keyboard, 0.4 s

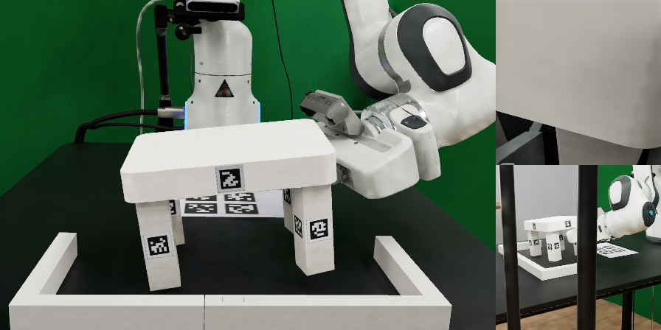R 68 177 677, -89 33 -31, -34 -3 94, 31. Camera 276, 1 24 97, 100 -3 0

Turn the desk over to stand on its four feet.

> d1 f15 j3 x31
